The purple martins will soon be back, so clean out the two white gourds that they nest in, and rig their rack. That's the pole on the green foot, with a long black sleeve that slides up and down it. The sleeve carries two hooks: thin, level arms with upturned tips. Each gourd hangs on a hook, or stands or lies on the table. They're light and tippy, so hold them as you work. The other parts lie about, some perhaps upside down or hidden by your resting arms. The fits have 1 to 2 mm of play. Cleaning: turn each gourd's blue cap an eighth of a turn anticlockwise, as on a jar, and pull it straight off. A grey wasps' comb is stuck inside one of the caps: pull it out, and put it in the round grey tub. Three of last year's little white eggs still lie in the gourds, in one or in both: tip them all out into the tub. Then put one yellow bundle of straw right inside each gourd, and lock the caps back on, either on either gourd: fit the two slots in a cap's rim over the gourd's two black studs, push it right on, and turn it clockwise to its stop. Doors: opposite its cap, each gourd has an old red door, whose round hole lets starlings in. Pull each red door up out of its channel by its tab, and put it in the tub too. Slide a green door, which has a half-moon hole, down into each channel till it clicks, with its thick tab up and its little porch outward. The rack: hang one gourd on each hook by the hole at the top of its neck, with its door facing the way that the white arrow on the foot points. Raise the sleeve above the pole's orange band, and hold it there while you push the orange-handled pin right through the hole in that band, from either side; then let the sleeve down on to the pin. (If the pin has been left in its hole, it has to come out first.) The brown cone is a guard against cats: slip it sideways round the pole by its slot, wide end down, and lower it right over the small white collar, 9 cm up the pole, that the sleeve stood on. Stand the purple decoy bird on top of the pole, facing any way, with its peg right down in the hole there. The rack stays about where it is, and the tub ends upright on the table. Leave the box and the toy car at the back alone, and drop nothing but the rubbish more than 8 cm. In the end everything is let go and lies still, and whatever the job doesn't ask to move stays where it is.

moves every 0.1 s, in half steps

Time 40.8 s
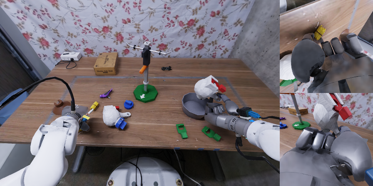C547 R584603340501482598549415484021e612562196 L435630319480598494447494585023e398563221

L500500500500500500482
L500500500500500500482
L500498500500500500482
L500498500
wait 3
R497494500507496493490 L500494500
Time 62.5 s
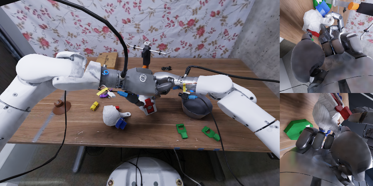C547 R502595340417544465525473407021e599573245 L507593327513592537589473537035e410567251

L503520503
L503516503
L503514500
L503512500
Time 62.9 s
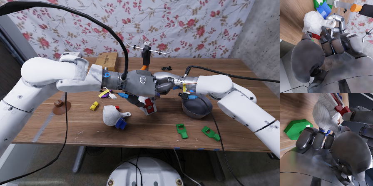C547 R502595340417544465525473407021e599573245 L507596328513592537589472537035e411567250

L503506497
L501504496
L501502496
L501502496
L501502496
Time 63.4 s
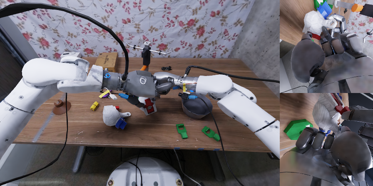C547 R502595340417544465525473407021e599573245 L507597328513592537589473537035e412567250

hold
hold
hold
hold
L500500500500500500464
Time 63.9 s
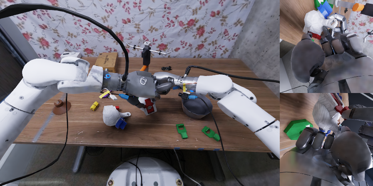C547 R502595340417544465525473407021e599573245 L507597328513592536589473537027e412568250

L500500500500500500464
L500500500500500500484
L499500501500500500484
L499500501500500500484
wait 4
L499494501
L497488503
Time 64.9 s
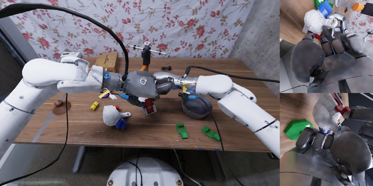C547 R502595340417544465525473407021e599573245 L507596328514592536589472537020e412567250

L496488504
L496486504503500503490
L496486504
L496486504
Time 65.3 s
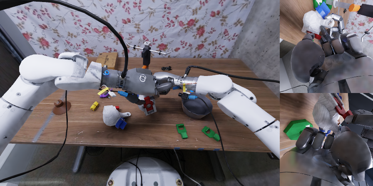C547 R502595340417544465525473407020e599573245 L507594328513592537589473537020e411567251

L496486501503500500490
L496484501506500500490
L497486500
L497488500504498501490
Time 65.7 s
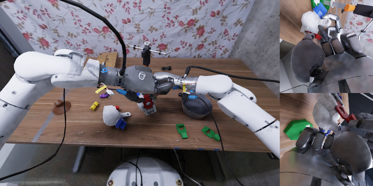C547 R502595340417544465525473407020e599573245 L506591329513591539589472536020e410566251

L497488500506498503490
L499488499506498503490
L499488496509498503490
L499486496510498504490
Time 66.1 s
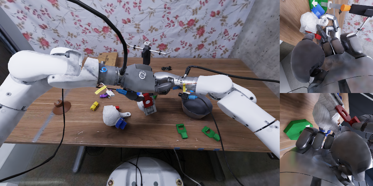C547 R502595340417544465525473407020e599573245 L506589328510589544589472536020e410566250

L499490496510498504490e489496489
L499488496509498503490
L499490493507498504490
L500490494506500503490
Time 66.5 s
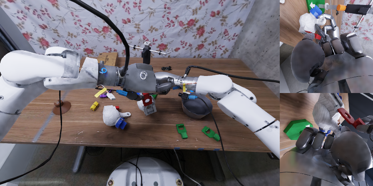C547 R502595340417544465525473407020e599573245 L505586328508587549589472536020e408566249

L501494496
hold
hold
hold
L501498493
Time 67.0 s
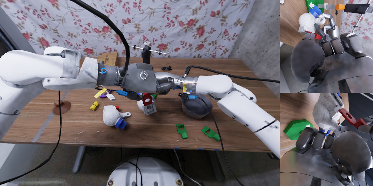C547 R502595340417544465525473407020e599573245 L506586327508587549589472535020e408566248

L503494489
L507486476
L510478465
R533494507506504506490 L510484470
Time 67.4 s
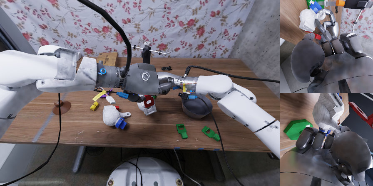C547 R503595340417544466525474407020e599573244 L507583322508587549589472535020e407566247

R562490514513508510490 L504492484
R603490523517514514490 L500498494
R623488523520516517490
R630478516517518514490
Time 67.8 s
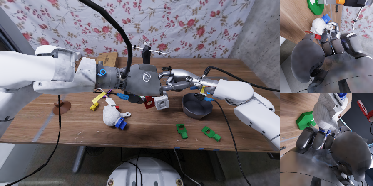C547 R522591344410538478519489402020e604571239 L507582321508587550590472535020e408566246

R625470507513518513490
R617454492509516508490 L537516517479488485490
R614446480503516503490 L572532532459478471490
R610440473503516500490 L602546541444472460490
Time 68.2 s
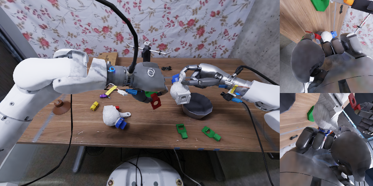C547 R545580343406534490509496400020e612567229 L515586326515593534581469550020e415570248

R610442473503516500490 L615546543440472455490
R616452482504518501490 L621550543439472454490
R619458490503520503490 L621550543439472454490
R624466499503524506490 L622548541437472453490
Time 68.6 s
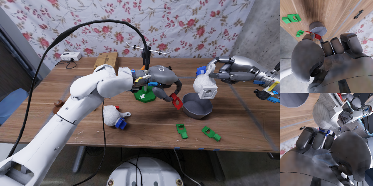C547 R567569341405532504496499400020e619561219 L537596335541591500557474578020e434577250

R627472504506524506490 L622548541436470454490
R592484503504518504490 L619548538439472457490
R554490502501510504490 L619546536442472457490
R520496500 L585550525460482469490
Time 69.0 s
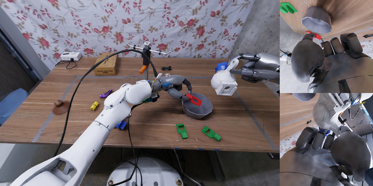C547 R583566341405529514486500401020e620559216 L557607343568570478535495594020e452579253

R507498501 L554554511476490482490e537486525
L524542507490496493490
L509532503
L503512500
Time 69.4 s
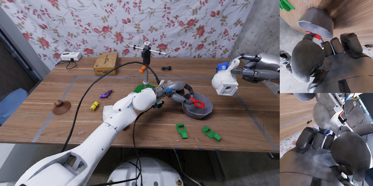C547 R583566341405529514485500401020e620559216 L562614345572565475532501595020e456577256

hold
hold
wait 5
L500500500500500500525
L500500500500500500525
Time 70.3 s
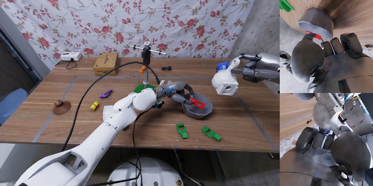C547 R583566342405529514485501401020e620559216 L562615344572565475532500595028e456577256

L500500500500500500517
hold
hold
hold
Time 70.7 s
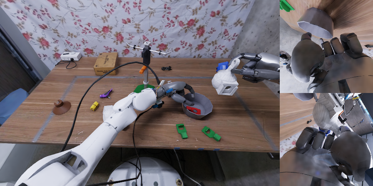C547 R583566342405529514485501401020e620559216 L562614344572565475532500595038e456577256

hold
L500498500
L500496500
L500478500
L499462501
L487468476513522507500
L473484451524542515500
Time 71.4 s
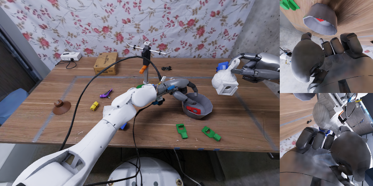C547 R583566342405529514485501401020e620559216 L562609340567568471542496591038e454576258

L457508441534556525500
L451522438537562528500
L451528435538566529500
L454524438540566531500
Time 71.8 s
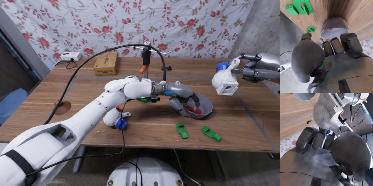C547 R583566342405529514485501401020e620559216 L554613324539586467579487560038e448568270

L457520438541564529500
L460518435541564526500
L471528449528548520500
L487536465519532513500e503468531
